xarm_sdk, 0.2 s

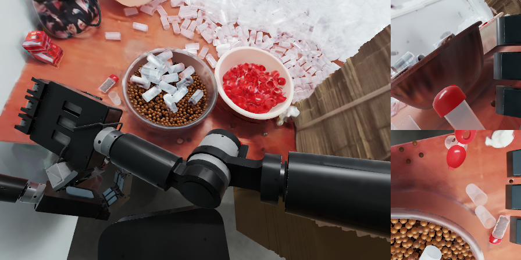R 516 107 166, 15 -31 -94, -94 -34 -3, 61, tips -112 -58 136, -120 -126 137, -97 -147 136, -74 -167 128. L 495 126 38, 89 -45 5, -45 -89 4, 44, tips -110 64 132, -110 115 133, -86 134 132, -62 152 125. Camera 381 -46 585, 30 -17 -94, -14 -98 13
right.set_servo_cartesian([515.7, 107.3, 165.9, -177.9, -20.2, -71.0])
right.set_gripper_position(457)
right.move_thumb(-112.1, -58.1, 135.6)
right.move_index(-120.4, -126.1, 137.0)
right.move_middle(-96.8, -146.7, 136.4)
right.move_ring(-73.6, -166.5, 128.4)
left.set_servo_cartesian([495.3, 126.2, 38.4, 41.6, -86.3, 111.5])
left.set_gripper_position(329)
left.move_thumb(-109.7, 64.2, 132.2)
left.move_index(-110.5, 115.2, 133.3)
left.move_middle(-86.1, 133.9, 132.1)
left.move_ring(-62.2, 151.8, 125.0)

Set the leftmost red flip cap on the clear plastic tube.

right.set_servo_cartesian([513.0, 107.1, 162.6, -178.2, -20.5, -70.4])
right.set_gripper_position(454)
right.move_thumb(-112.1, -58.5, 135.3)
right.move_index(-120.2, -125.8, 137.0)
right.move_middle(-96.9, -146.8, 136.4)
right.move_ring(-73.1, -165.9, 128.4)
left.set_servo_cartesian([492.5, 126.8, 37.6, 46.0, -86.3, 107.0])
left.set_gripper_position(323)
left.move_thumb(-109.7, 64.4, 132.1)
left.move_index(-111.0, 115.9, 133.5)
left.move_middle(-86.2, 134.0, 132.1)
left.move_ring(-62.4, 152.2, 125.0)
